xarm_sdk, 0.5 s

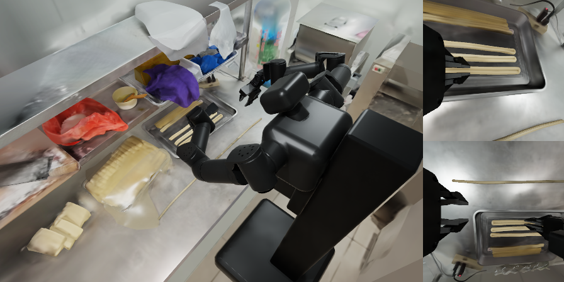R 425 -323 138, 32 15 -94, 95 -4 31, 35. L 526 -69 36, 24 -36 -90, -96 4 -27, 12. Camera -191 644 1171, 42 -47 -78, -75 -67 0
right.set_servo_cartesian([424.6, -323.3, 138.3, 161.5, -9.3, 90.4])
right.set_gripper_position(278)
left.set_servo_cartesian([526.4, -68.8, 36.0, -163.3, -19.5, -98.2])
left.set_gripper_position(95)

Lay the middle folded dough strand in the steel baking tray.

right.set_servo_cartesian([424.6, -323.3, 138.2, 161.4, -9.3, 90.3])
left.set_servo_cartesian([530.0, -70.1, 27.0, -163.2, -19.3, -98.4])
left.set_gripper_position(57)
